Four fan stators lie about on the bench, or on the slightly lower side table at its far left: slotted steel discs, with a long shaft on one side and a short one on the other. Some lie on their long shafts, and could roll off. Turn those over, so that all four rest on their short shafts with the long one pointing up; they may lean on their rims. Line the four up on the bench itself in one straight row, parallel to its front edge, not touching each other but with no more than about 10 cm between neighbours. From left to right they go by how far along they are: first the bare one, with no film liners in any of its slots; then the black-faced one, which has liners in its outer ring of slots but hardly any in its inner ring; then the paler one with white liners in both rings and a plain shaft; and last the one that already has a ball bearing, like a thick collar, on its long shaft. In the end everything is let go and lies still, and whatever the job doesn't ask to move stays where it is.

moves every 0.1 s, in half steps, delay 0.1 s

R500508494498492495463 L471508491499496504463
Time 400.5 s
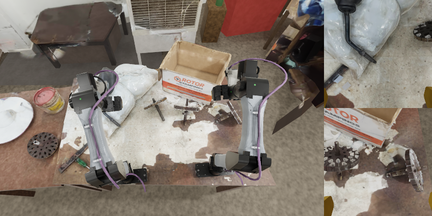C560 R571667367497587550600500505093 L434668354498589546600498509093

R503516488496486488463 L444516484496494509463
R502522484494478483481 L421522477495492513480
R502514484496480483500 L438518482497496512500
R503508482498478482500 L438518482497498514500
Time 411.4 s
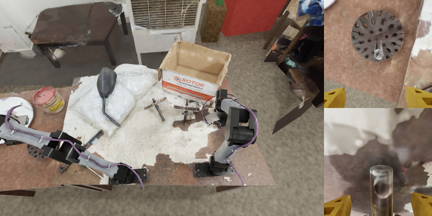C560 R591740369531595509473500596047 L333695323471594518593524527056

R500500500500502500474 L500504500
R500500500498502499493 L500504500
R500498500498502499493
R500500500498502499493
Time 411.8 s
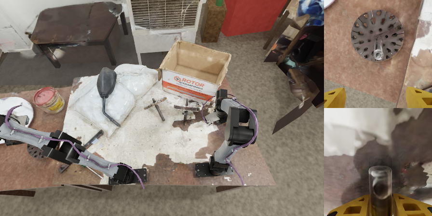C560 R591740369531595509473500596018 L332696323471594518593523527056

R507468516507502494490
R513438531515502489490
R509408538522502489490
R501380546527502487490
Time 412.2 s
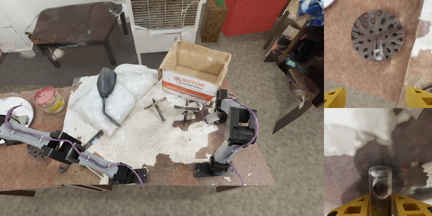C560 R590740369530595508473500596017 L332696323471594518593523527056

R479372537526504489505
R458366529526506489500
R460374529529508488500
R451382521524512493500
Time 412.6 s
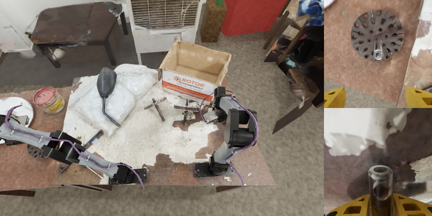C560 R585734369528596508472500596017 L332696323471594518593523527056

R445394508518516498500
R453402505516516498500
R464398505514520503500
R473398504510524506500
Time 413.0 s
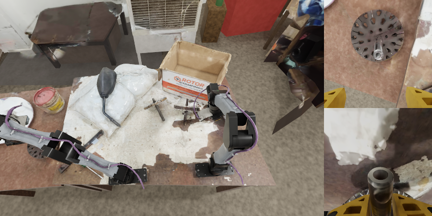C560 R575728368525597506474500597017 L332696323471594518593523527056

R517400511510526506500
R555412513507526505500
R555434509506520502500
R565454504502514501500
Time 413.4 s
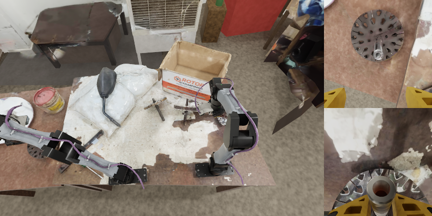C560 R576720370517598505485497599017 L332696323471594518593523527056

R562472501495504502500
R559486504493498501490
R564494506494496498490
R575490511500498489490
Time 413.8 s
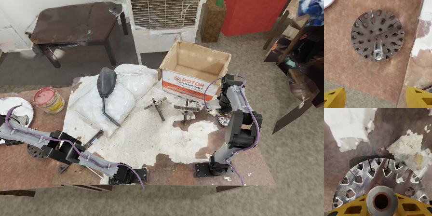C560 R582718371508600504491497600017 L332696323471594518593523527056

R590486517503500482490
R600464520506500485490
R605444522508500490490
R594428523512502481490
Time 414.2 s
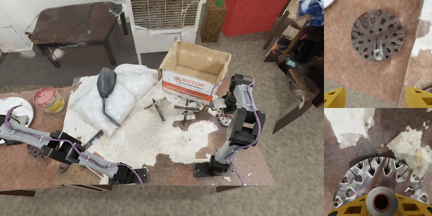C560 R587717372497600503492496600017 L332696323471594518593523527056

R578412520517502472490
R552396516519500469490
R538380517521502470490
R528368516524504473490
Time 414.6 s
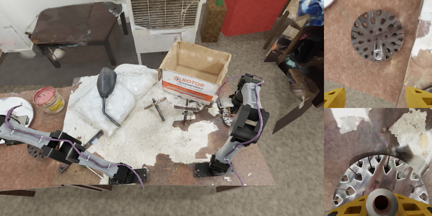C560 R594716371496600501494498600017 L333696323471594518593523527056

R523364513526506472490
R512362503530508473490
R503358493532510474490
R481366473529514477490
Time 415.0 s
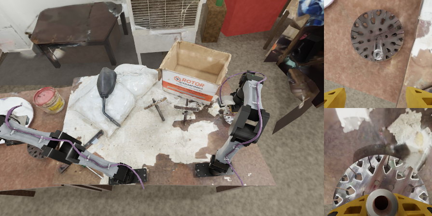C560 R594712371496600501495499600017 L333696323471594518593523527056

R461370457527516481490
R453380449526518483490
R447402438522520487490
R443424432518524492490
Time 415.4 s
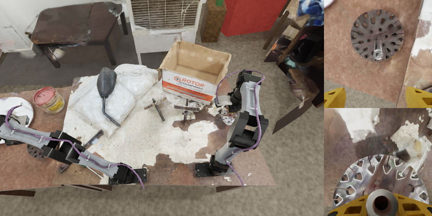C560 R587705367496600503498497600017 L333696323471594518593523527056

R441438431517526494490
R458436449518522492490
R458434453523524490490
R458436455525524486490
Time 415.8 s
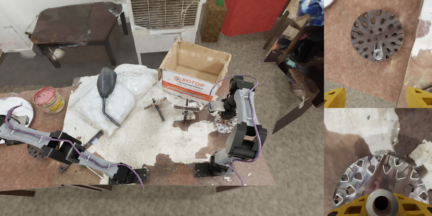C560 R576706356492600499506502600017 L333696323471594518593523527056

R453442451526526484490
R465442458524524484490
R478446463522524483490
R487450467523524481490
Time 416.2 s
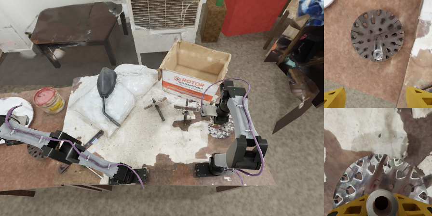C560 R565705349493600501513500599017 L333696323471594518593523527056

R491454468523520481490
R496454473523518481490
R504452480523518481490
R510452485523516481490
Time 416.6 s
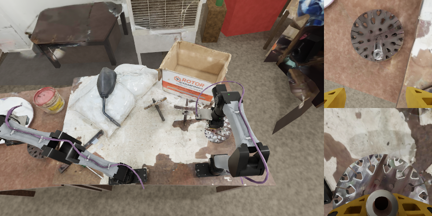C560 R560705345494600502516499599017 L333696323471594518593523527056

R515454484523514481490
R515456484523514481490
R515456484523512481490
R514456486523512481490
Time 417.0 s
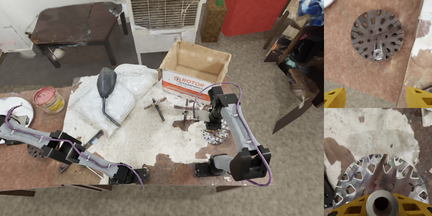C560 R557705342496600503519498598017 L333696323471594518593523527056

R519454490522512483490
R524454494522510483490
R529454498522510483490
R529454498520508482490
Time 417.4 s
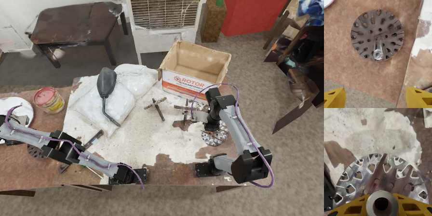C560 R556705341496600503522498598017 L333696323471594518593523527056

R529454498520506482490
R529454498520504482490
R529454498521504485490
R529454498521504485490
R529454498521504485490
R529454498521504485490
R529454498521504485490
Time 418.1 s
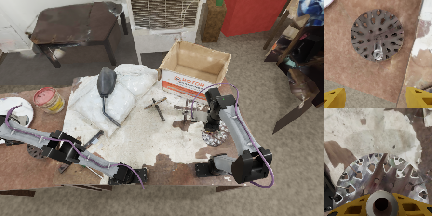C560 R556705341497600503522497597017 L333696323471594518593523527056

R527456498519504484490
R523464501515504484490
R517472507511504487490
R513478516510502491490
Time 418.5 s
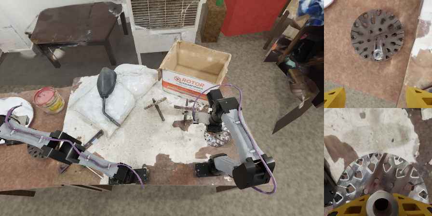C560 R558702338501600506523494597017 L333696323471594518593523527056

R509478521514502493490
R510478523514500493490
R510478523514500493490
R510478523514500493490
R510478523514500493490
R510478523514500493490
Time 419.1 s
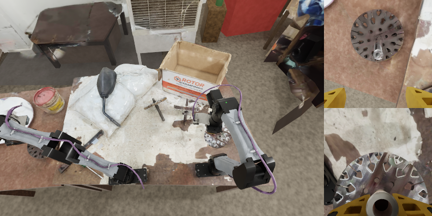C560 R559702338501600506524494597017 L333696323471594518593523527056

R508480523514500493490
R509486516509500493490
R504494510506500496490
R501498507
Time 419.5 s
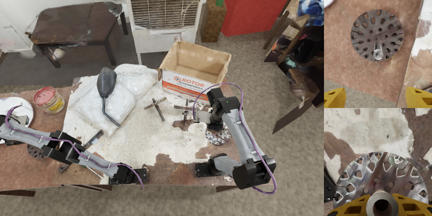C560 R560700340503599510523490597017 L333696323471594518593523527056

R501498507
R501498507
R501498507
R501498507
R501498507
R501498507
R501498507
R500498506
R500498506
R500498504
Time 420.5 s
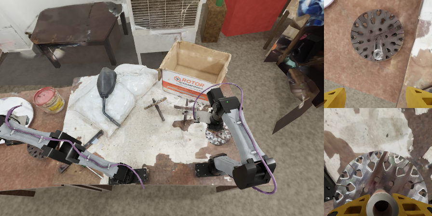C560 R560700340504599510523489597017 L333696323471594518593523527056

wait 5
R471496514499498514490
R441494524498496527490
R439496523495496528490
R421506531492496542490
